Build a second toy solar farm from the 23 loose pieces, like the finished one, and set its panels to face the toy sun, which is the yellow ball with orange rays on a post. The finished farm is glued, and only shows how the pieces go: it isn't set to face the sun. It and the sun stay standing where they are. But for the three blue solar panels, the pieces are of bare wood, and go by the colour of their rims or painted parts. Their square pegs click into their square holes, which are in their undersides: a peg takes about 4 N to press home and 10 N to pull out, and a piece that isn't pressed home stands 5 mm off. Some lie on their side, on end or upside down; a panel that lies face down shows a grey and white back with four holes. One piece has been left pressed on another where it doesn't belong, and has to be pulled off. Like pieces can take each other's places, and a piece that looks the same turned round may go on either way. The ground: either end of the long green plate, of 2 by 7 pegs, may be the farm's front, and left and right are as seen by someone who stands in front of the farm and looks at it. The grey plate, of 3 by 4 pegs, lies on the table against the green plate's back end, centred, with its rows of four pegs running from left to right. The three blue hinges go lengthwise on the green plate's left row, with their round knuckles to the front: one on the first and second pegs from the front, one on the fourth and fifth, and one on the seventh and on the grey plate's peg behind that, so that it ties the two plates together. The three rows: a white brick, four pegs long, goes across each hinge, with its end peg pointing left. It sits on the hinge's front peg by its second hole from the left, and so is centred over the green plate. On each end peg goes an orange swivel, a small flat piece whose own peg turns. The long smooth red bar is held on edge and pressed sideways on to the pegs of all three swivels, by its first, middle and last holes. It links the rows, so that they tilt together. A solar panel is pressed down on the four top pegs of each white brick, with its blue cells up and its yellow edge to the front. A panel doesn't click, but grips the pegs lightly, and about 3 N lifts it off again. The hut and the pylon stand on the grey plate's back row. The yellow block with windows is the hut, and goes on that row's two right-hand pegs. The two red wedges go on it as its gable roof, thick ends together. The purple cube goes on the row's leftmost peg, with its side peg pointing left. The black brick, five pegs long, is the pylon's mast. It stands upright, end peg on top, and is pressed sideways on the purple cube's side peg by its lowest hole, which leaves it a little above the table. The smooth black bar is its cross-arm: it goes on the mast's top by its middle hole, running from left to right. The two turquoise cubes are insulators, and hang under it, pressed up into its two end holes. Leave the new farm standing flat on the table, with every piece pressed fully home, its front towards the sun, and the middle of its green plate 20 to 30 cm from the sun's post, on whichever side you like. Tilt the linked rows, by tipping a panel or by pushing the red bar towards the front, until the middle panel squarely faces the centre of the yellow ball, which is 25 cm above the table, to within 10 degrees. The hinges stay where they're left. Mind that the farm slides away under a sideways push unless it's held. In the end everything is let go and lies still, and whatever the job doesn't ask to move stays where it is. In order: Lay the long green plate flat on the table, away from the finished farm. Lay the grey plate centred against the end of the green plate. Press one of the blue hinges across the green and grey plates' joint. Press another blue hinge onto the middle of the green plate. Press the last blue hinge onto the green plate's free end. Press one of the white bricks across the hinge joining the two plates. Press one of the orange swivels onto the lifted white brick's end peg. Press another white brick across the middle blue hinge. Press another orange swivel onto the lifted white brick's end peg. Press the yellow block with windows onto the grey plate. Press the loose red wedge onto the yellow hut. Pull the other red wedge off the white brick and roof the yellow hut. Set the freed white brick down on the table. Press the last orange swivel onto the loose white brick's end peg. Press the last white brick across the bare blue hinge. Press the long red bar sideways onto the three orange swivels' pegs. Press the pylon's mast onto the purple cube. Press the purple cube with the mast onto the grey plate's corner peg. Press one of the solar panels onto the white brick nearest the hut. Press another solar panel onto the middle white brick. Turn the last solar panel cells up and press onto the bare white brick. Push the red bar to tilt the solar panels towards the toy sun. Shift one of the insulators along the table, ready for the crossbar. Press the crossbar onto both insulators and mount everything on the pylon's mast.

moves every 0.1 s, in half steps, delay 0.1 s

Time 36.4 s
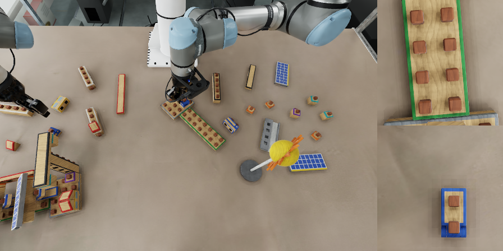C564 R371648331499600500406499534053 L497658356500600500423500436032

L476526505500490500490
L486516502
L492508502
L496504500
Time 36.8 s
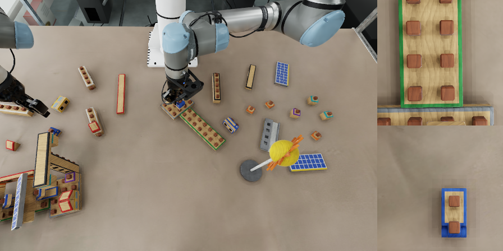C564 R371648331499600500406499534053 L493661357500600500427500431032

L496502502
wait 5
L515502484
L527504469
L539510457
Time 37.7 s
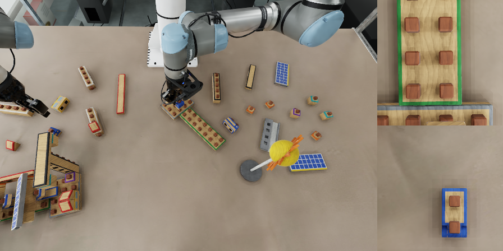C564 R372648331500600500406499534053 L493662357500600500427500431032

L549516450
L540524459
L530530470
L520524482
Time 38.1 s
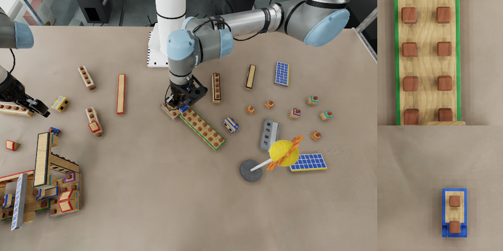C564 R372648331500600500406499534053 L497663352500600500427500431032

L513518490
L508510494
L507506497
L507504497
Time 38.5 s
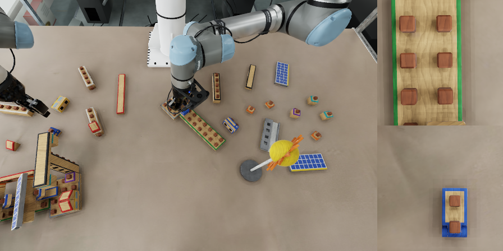C564 R372648331500600500406499534053 L498666351500600500427500431032

L505502497
L504500498
hold
hold
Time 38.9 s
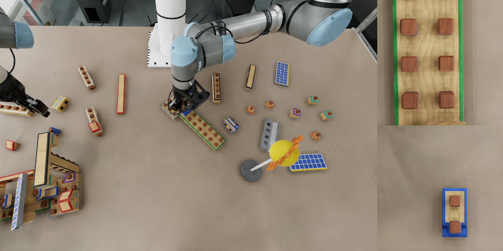C564 R372648331500600500406499534053 L499666351500600500427500431032

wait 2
L498500501500502500490
L498502501
L498504501
L498506501
L498506501
L498508501
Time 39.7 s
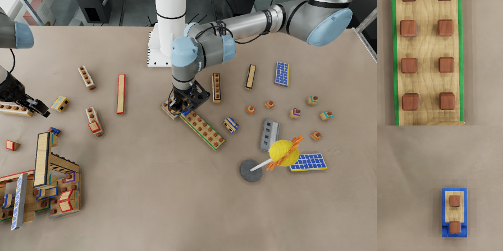C564 R372648331500600500406499534053 L499666351500600500427500432032

L498508501
L498508501
L499508503
L499508503
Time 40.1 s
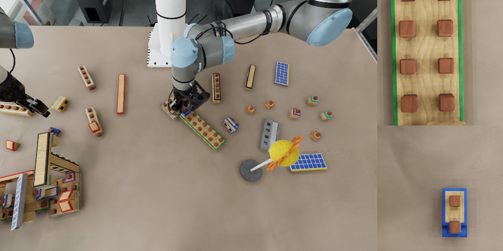C564 R372648331500600500406499534053 L499667350500600500427500432032

L499508503
L499510503
L500500500
hold
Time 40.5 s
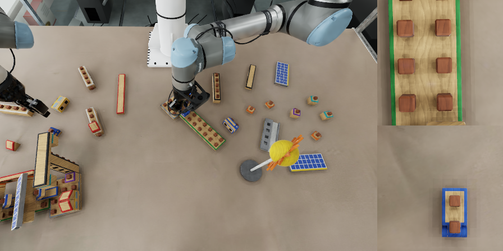C564 R372648331500600500406499534053 L499667350500600500427500432032

L501498502
hold
L501494502
L500490504
L499490503
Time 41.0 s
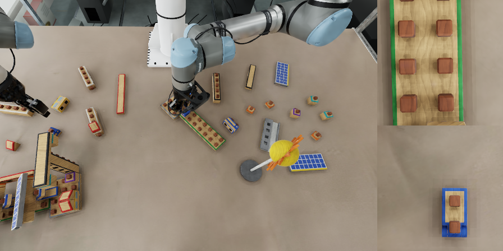C564 R372648331500600500406499534053 L499667350500600500427500432032

L499492503
L499494503
hold
hold
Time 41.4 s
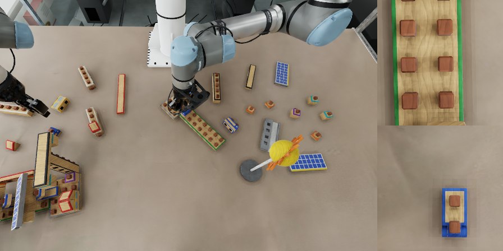C564 R372648331500600500406499534053 L499666351500600500427500432032

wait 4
L499504498
L499506498
L499506498
L499508498
L499508498
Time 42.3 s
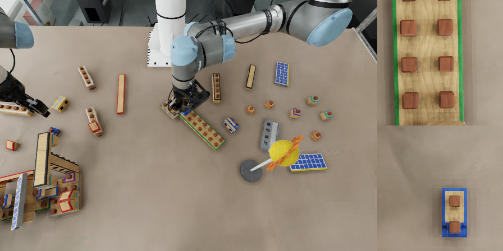C564 R372648331500600500406499534053 L499666351500600500427500432032

L497508499
L498508501
L498508501
L498508501
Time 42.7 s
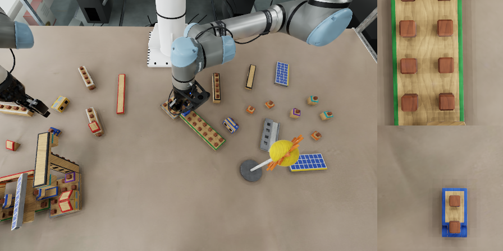C564 R372648331500600500406499534053 L499667351500600500427500432032

L498508501
L498508501
L499508503
L499508503
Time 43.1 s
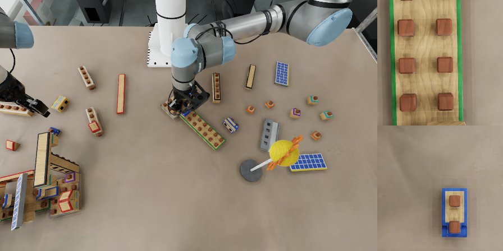C564 R372648331500600500406499534053 L499667350500600500427500432032

L500500500
L500500500
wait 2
L500502500
L500504500
L500506500
L500508500
L500510500
L500512500
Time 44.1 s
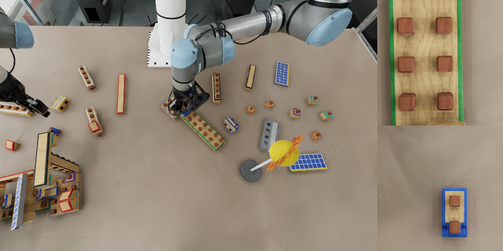C564 R372648331500600500406499534053 L499668350500600500427500432032

L501512502
L501512502
L501512502
L502512504
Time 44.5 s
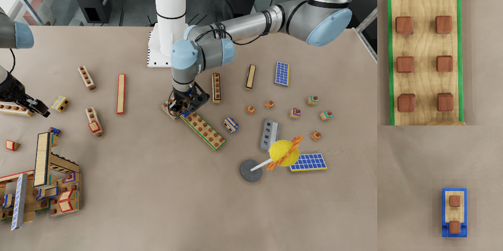C564 R372648331500600500406499534053 L499669350500600500427500432032

L504512503
L504510503
L504512505
L500500500
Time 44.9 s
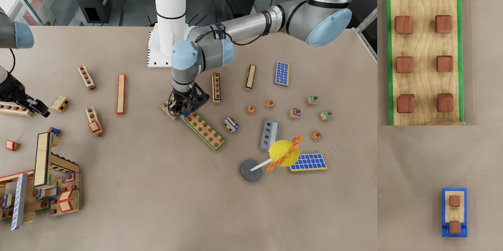C564 R372648331500600500406499534053 L499669350500600500427500432032

hold
L500498500
L500496500
L500496500
L500496500
L500494500
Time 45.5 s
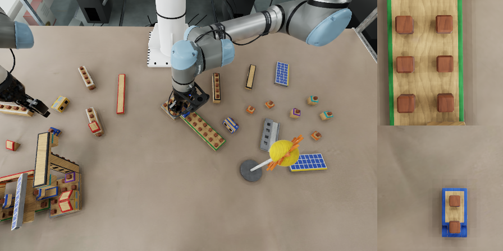C564 R372648331500600500406499534053 L499669350500600500427500432032

L500494500
L500494500
hold
hold
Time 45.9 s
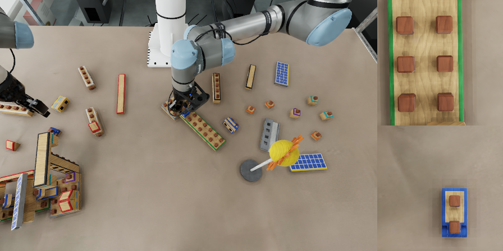C564 R372648331500600500406499534053 L499668350500600500427500432032

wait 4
L499498498
L500496500
L500496500
L500496500
L500500500
L500502500
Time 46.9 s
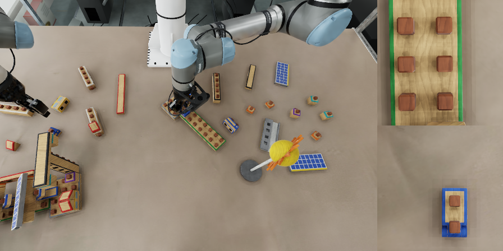C564 R372648331500600500406499534053 L499668350500600500427500432032

L500506500
L500508500
L500510500
L503512501
L503512501
L504512503
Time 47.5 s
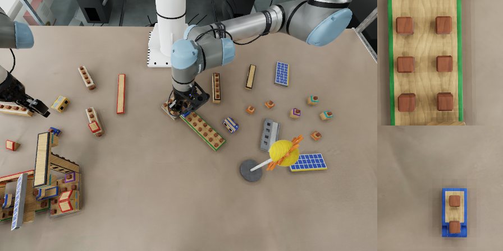C564 R372648331500600500406499534053 L499668350500600500427500432032

L504512503
L504512503
L504512505
L504512505
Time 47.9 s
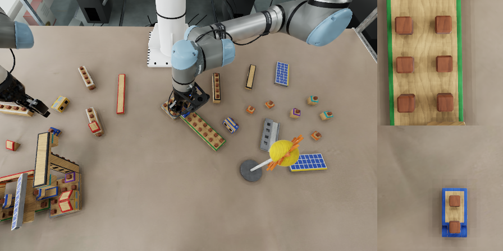C564 R372648331500600500406499534053 L499669350500600500427500432032

L504512505
L505514506
L505514506
L507514506
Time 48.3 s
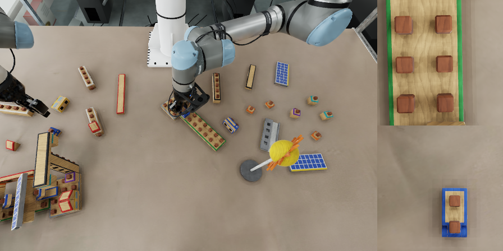C564 R372648331500600500406499534053 L499669350500600500427500432032

L507514506
L507514506
L507514506
L507512506
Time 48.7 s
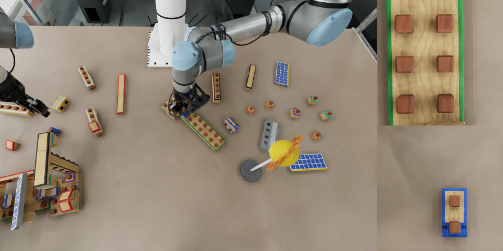C564 R372648331500600500406499534053 L499670350500600500427499432032

L507514506
L500500500
hold
L500498500
L501496502
hold
L501496502
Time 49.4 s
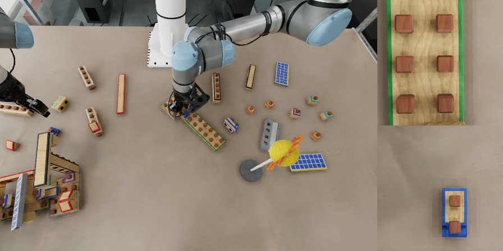C564 R372648331500600500406499534053 L500670350500600500427500432032

L500496500
L500496500
L500496500
L500496500
hold
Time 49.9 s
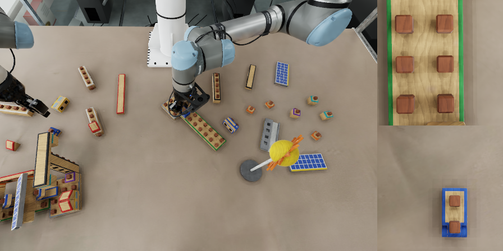C564 R372648331500600500406499534053 L500669350500600500427500432032

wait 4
L500504500
L500508500
L500508500
L500508500
L500506500498500501514
L500504500499500503511
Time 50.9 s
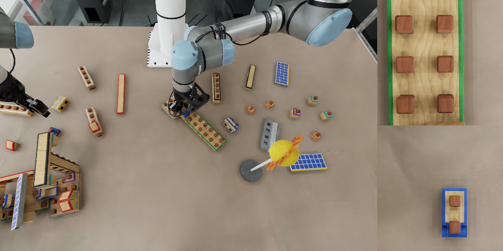C564 R372648331500600500406499534053 L500669350500600500427500432032

L501504502498500501511
L501504502500500500511
L501486502500500500508
L501468502
